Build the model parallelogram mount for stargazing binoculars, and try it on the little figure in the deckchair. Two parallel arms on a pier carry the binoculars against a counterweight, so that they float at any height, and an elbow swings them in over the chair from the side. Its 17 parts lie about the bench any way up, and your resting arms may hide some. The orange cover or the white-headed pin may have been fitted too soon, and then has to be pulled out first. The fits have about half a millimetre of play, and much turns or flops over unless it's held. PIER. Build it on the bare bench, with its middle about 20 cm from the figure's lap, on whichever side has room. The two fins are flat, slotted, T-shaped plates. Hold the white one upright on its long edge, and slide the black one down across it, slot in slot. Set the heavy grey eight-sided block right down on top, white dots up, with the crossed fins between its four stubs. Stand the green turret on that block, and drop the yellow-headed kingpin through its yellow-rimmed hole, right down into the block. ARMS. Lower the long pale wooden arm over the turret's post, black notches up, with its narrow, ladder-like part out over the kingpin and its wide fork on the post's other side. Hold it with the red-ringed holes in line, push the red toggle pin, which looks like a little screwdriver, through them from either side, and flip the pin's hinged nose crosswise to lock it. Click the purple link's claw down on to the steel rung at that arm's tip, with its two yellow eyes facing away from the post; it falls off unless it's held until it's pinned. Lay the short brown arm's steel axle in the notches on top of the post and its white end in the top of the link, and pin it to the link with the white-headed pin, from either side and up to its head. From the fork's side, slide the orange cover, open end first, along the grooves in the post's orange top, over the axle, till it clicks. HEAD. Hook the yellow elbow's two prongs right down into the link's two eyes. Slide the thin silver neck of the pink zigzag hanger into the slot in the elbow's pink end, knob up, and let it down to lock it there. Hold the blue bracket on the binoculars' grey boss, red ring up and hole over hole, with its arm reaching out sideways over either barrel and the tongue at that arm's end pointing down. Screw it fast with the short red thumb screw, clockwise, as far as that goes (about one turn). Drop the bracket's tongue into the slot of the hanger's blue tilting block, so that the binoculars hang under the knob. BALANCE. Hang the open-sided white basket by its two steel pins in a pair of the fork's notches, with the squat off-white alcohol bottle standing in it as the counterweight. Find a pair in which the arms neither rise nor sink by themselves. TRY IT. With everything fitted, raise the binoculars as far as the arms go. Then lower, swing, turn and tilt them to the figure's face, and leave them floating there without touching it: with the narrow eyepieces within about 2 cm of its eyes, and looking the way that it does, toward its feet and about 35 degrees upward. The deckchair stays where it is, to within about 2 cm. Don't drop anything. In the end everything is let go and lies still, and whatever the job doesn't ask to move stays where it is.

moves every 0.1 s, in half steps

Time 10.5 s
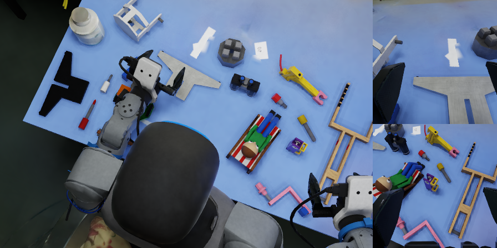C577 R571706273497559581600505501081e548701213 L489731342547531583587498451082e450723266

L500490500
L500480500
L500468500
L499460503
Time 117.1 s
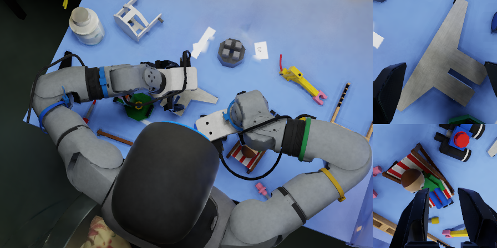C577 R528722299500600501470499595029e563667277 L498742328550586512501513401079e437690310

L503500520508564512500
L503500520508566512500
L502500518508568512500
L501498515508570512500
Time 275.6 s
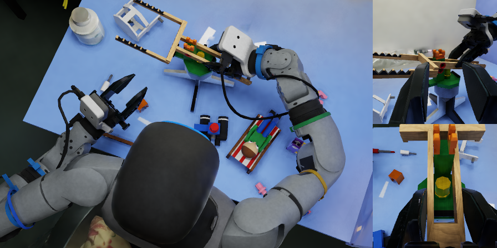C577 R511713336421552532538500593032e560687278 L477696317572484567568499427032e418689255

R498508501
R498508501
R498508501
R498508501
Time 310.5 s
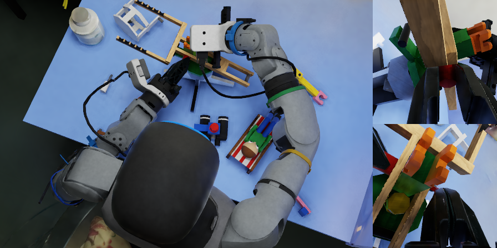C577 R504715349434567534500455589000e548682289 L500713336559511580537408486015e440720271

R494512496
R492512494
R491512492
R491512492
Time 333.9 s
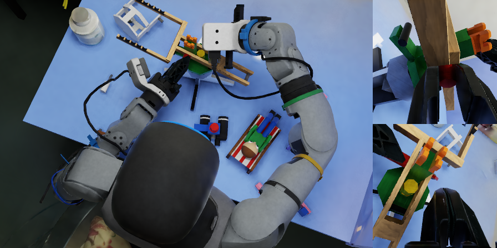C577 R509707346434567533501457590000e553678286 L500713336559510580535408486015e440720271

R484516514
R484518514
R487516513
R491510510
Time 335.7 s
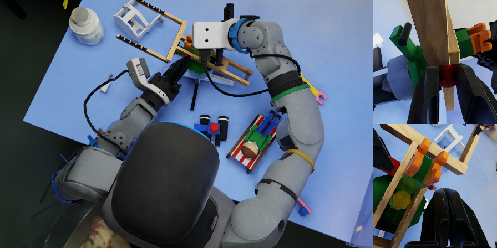C577 R506712349434567534501456590000e549680289 L500713336559510580535408486015e440720271

R498510501
R497512503
R499512503
R499512503
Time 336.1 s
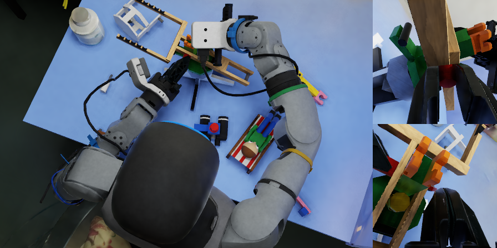C577 R505713349434567534501456590000e548680289 L500713336559510580535408486015e440720271

R500510500
R497512499
R497512499
R496512499
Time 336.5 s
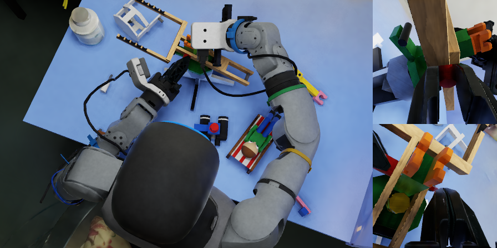C577 R505714349434567534501456590000e548681289 L500713336559510580535408486015e440720271

R496512499
R497512497
R497512497
R496512495
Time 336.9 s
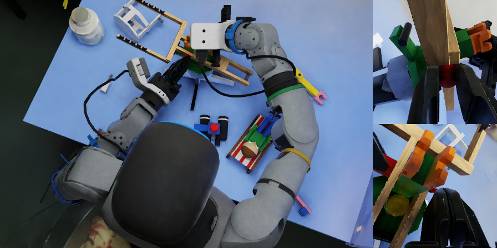C577 R504715350434567535502455589000e547681289 L500713336559510580535408486015e440720271

R494512494
R493512492
R495510491
R495510491
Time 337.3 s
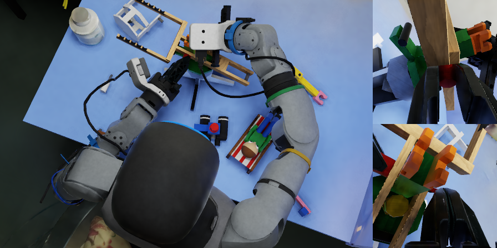C577 R504715350435567536502454589000e547682289 L500713336559510580535408486015e440720271

R495510491
R495510491
R495510491
R496508493
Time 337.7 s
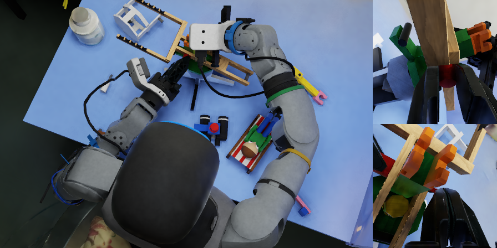C577 R504715350435567536503454589000e547682289 L500713336558510580535408486015e440720271

R500500500500500500500
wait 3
R503500508
R506500517
R512500521
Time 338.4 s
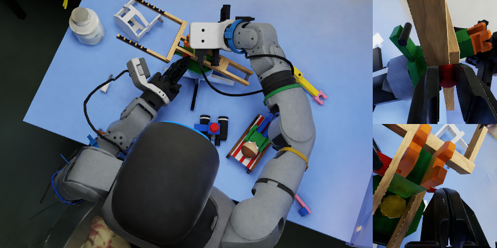C577 R504716351435567534502456590000e545682290 L500713336559510580535408486015e440720271

R512496523
R513492519
R512490515
R510490509
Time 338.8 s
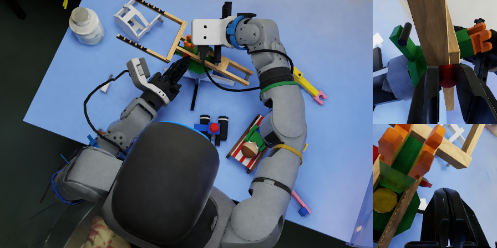C577 R505717352434568534501456590000e542682291 L500713336559510580535408486015e440720271

R504490507
R503490508
R504490507
R505492509
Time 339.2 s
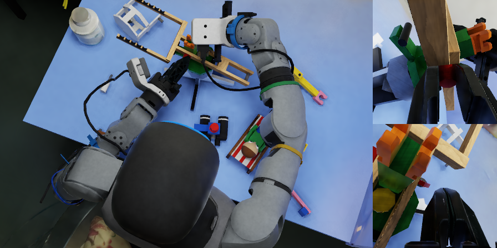C577 R505716353435567534501456590000e542681291 L500713336559510580535408486015e440720271

R504496505
R501498504
hold
hold
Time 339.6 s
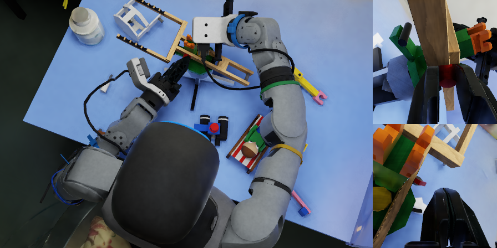C577 R506716353435567536502455589000e542681292 L500713336559510580535408486015e440720271

hold
L499500496
L496500495
L496500493
L495500491
L496500493
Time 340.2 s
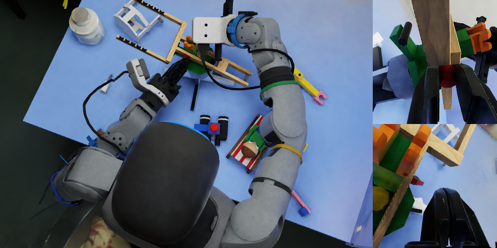C577 R506716353435567536502455589000e542681292 L500713336559510580535408486015e440720270

L496500495
hold
hold
hold
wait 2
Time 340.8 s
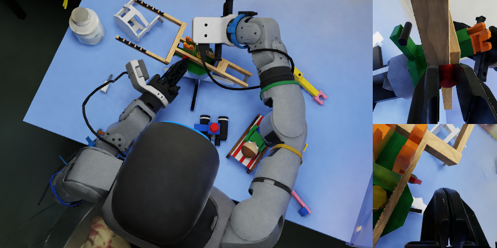C577 R506716353435567536502455589000e542681292 L499713335559510580535407486015e440720270

hold
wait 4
L500498500500500500514
L501498502500500500509
L501498502500500500507
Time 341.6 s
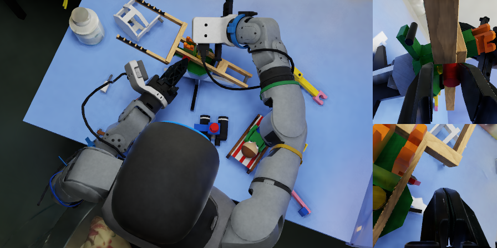C577 R506716353435567536502455589000e542681292 L499714335558512581536408488024e439720269

L504494501
L504494499
L504496499
L504496499
L502496499
hold
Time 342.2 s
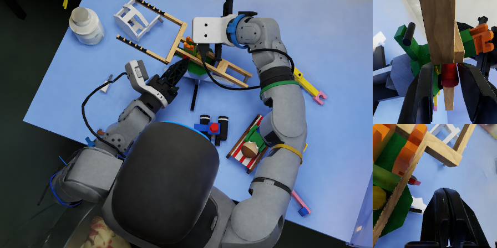C577 R506716353435567536502455589000e542681291 L499714335558511580536408487024e439720269

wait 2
R507492496 L497498492
R514486493 L494500483
R518480485 L491502474
R519482481497502503500 L490502470
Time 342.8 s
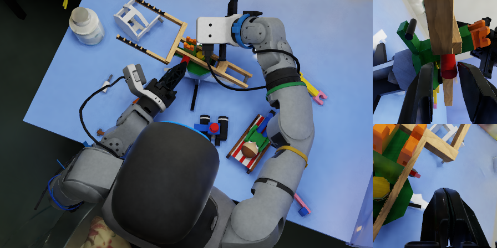C577 R509713352436567536502454589000e546680290 L498714332558511580536407487024e438719266

R514486466491506505500 L488500464503500503500
R503488454486510507500 L485500461506500504500
R496490438480514509500 L478500465513502514500
R489492430476516510500 L473500471520502523500
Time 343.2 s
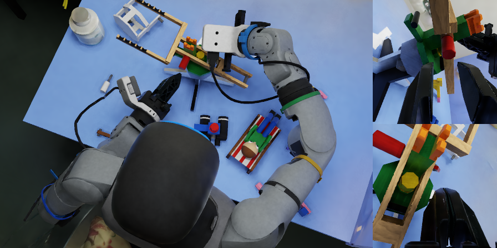C577 R511712344436569535509462592000e555680285 L495714326558511581540410483024e435715260

R487494431472520512500 L469500479527502531500
R484494436469522515500 L465500484533500533500
R482494460467526515500 L469500490529500530500
R480494479467526514500 L474502492524500528500
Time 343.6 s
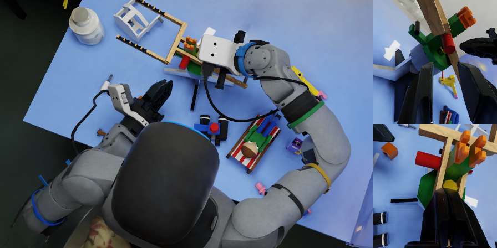C577 R508712335436570531524480595000e559679281 L490714323558507581554422468024e430710256

R480496503468526513500 L482504496518500521500
R480494515470524512500 L484506497512500517500
R488494519478520510500 L489506498505500509500
R495494516484516508500 L493506498
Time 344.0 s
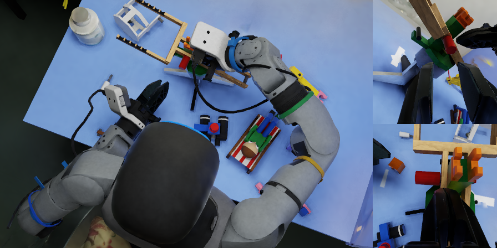C577 R504712336436572527536497593000e555678285 L488714323558505581559429462024e428708255

R501496510493510504500 L496506499
R500496506497506503500 L496508499
R501494504 L496508499
R501494504 L496508499
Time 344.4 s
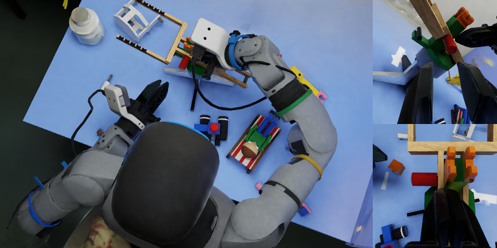C577 R504712336436572527538500592000e554678286 L488714323558506581560429462024e428708255

R501492504 L497506499
R501492504 L497504499
R501494502
hold
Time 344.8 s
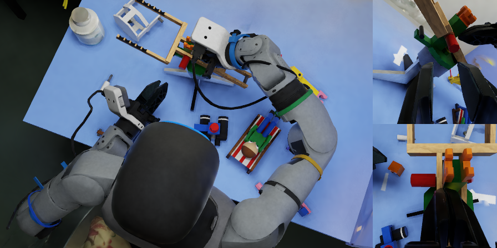C577 R504711337436571527539500592000e554678286 L487715323558506581560429463024e428708255

hold
hold
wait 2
R504496499500500500540
R508492497500500500540
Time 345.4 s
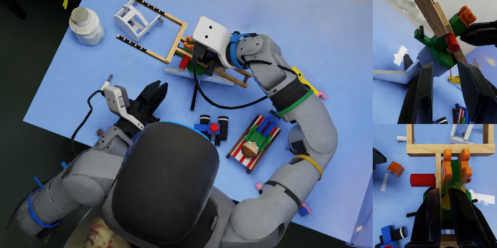C577 R505711337436571528540500592020e554678285 L487715323558506581560430463024e428708255

R505494496500500500540
R501496496500498500540
R499500496500498500538
R499500498499500498523
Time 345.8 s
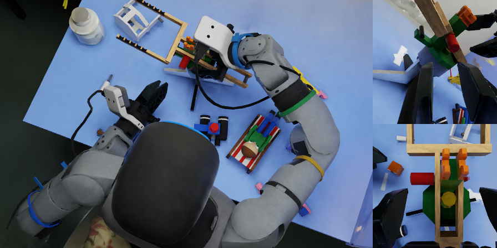C577 R505710337435571528539499592077e555678285 L487715323558506581560430463024e428708255

R499502498499500498507
hold
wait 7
R498502501
R494504502
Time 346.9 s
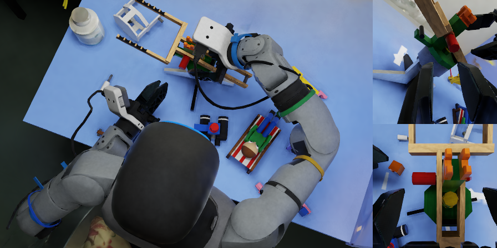C577 R505710336436572527539500592080e555678285 L487715323558506581560430463024e428708255

R495506504
R496506506501502502500
R499504504
R499502504
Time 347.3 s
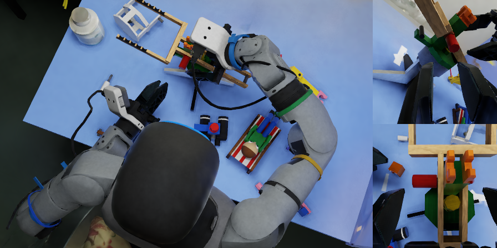C577 R504711337436571527539500592080e554678286 L487715323558506581560430463024e428708255

R498502505
R496504506
R496504506
R498506507502504499500
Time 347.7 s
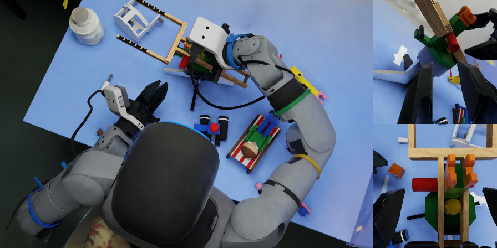C577 R503712337435571528539500592080e553679286 L487715323558506581560430463024e428708255

R499506504
R499506504
R497504503
R495504504
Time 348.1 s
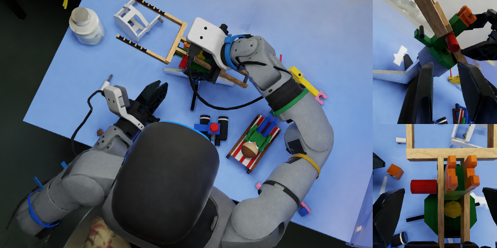C577 R502713337435571528540500592080e553679286 L487715323558506581560430463024e428708255

R498506505
R498508505
R499506504
R499506504
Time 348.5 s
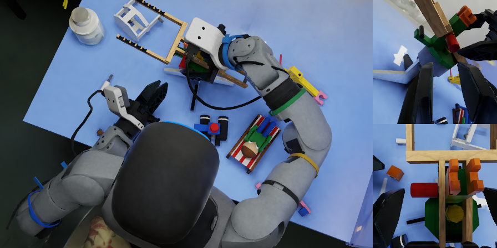C577 R501713338435571528540500592080e552680287 L487715323558506581560430463024e428708255

R499506504
R498508505
R498508505
R500508506
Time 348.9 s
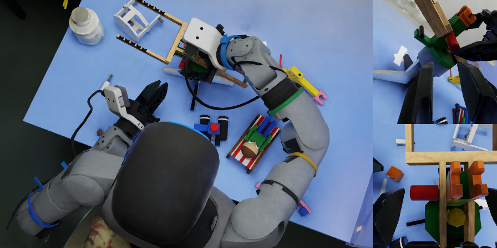C577 R500714338435571528540500592080e551680287 L487715323558506581560430463024e428708255

R500506506
R500506506
R498508505
R499506504
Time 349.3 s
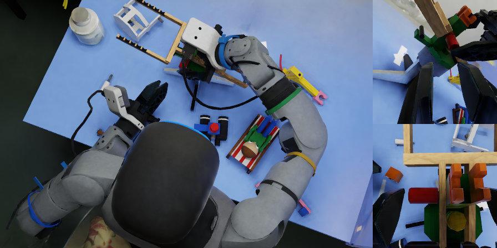C577 R500715338435571528540500592080e551681287 L487715323558506581560430463024e428708255

R499506504
R500506506
R500506506
R501504504
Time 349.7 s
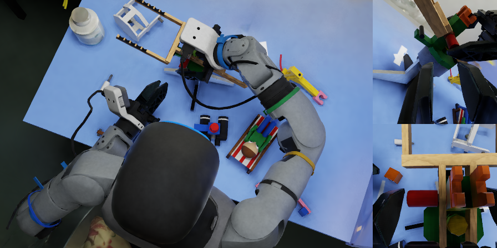C577 R499716339435571528540500592080e550681288 L487715323558506581560430463024e428708255

R501502504
hold
hold
R503502503
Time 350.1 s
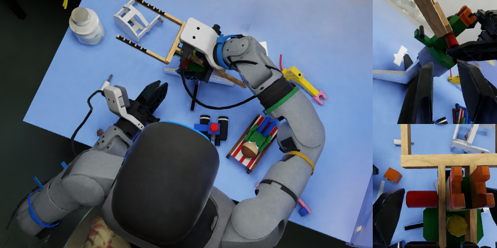C577 R499716339435571528540500592080e550681288 L487715323558506581560430463024e428708255

hold
hold
hold
hold
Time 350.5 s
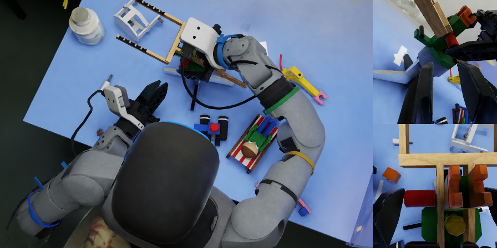C577 R499716339436571529540500591080e550681288 L487715323558506581560430463024e428708255

R499500498500500500481
R499500498500500500481
R499500498500500500489
R499500498498500501493
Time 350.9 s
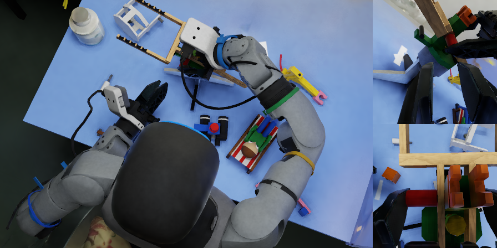C577 R499716339436571529541499591068e550681288 L487715323558506581560430463024e428708255

R499500498498500501493
R500500500498500501493
hold
hold
hold
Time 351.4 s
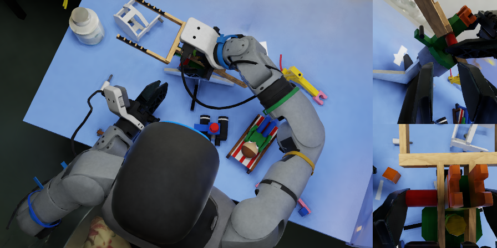C577 R499716339435571529540500591068e550681288 L487715323558506581560430463024e428708255

hold
R500500500500500500514
R500500500500500500513
R500498500502498499509
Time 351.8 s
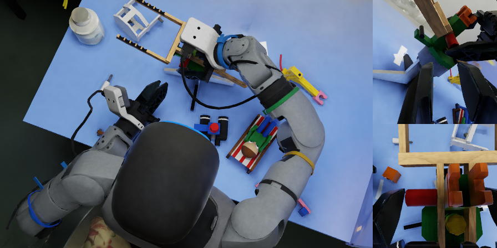C577 R499716339436571528541500591080e550681288 L487715323558506581560430463024e428708255

hold
hold
hold
hold
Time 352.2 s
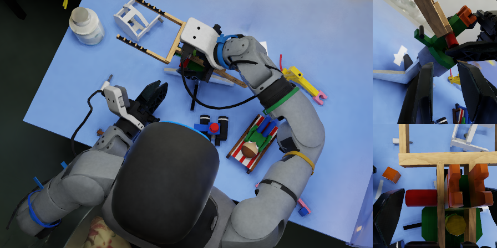C577 R499716339436571529540500592080e550681288 L487715323558506581560430463024e428708255

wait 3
R507494496
R513486494
R520478489
R520474489
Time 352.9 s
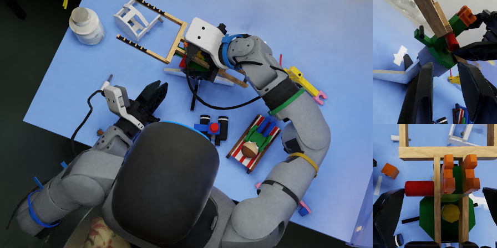C577 R503714339437572530540498591080e552680286 L487715323558506581560430463024e428708255

R526472483
R530472477
R548482462496502501500
R561494450493504498500
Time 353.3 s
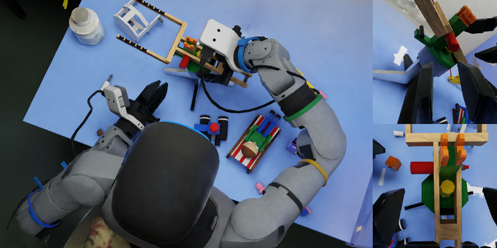C577 R511710335438572530542498591080e559677281 L487715323558506581560430463024e428708255

R580508432492504494500
R586514424492502494500
R591520420493502492500
R587522421494502494500
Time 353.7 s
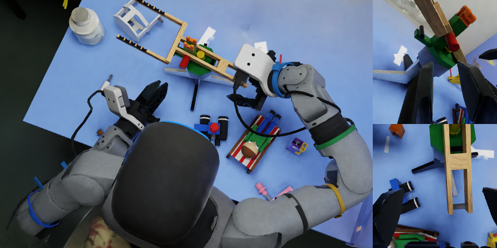C577 R528713322444577529546500589080e568675267 L487715323558506581560430463024e428708255

R588528423496502493500
R589532427496502493500
R589538432497502491500
R589544433497502491500
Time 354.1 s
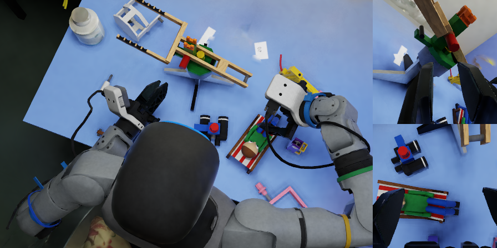C577 R545720308448581527548502588080e573673252 L487715323558506581560430463024e428708255

R590550435497504491500
R594556436497504491500
R589554438495504491500
R584552442496504493500
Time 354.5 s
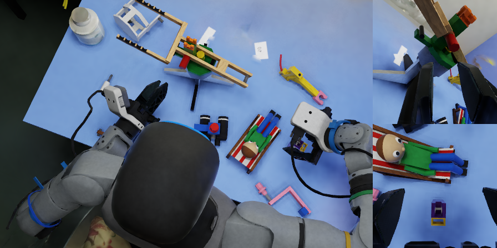C577 R559729297453584526550501587080e573672243 L487715323558506581560430463024e428708255

R570544451497504492500
R562538458497504492500
R546528467496504495500
R536522475497506497500
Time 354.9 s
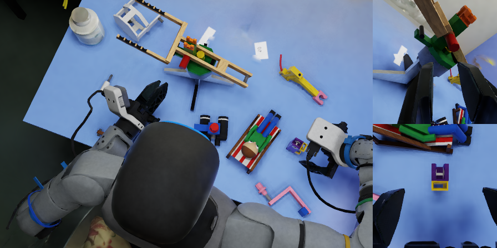C577 R568735291456586526550500586080e572673241 L487715323558506581560430463024e428708255

R519514481496504499500
R512510485
R507508489
R506506492
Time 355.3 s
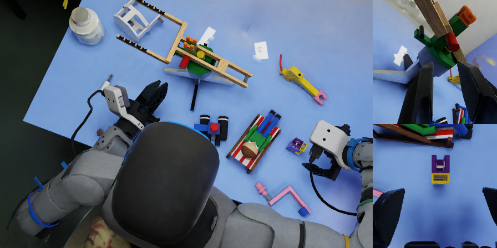C577 R570735290456586526550500586080e572674241 L487715323558506581560430463024e428708255

R506506492
R504506492
R504506492
R502504495
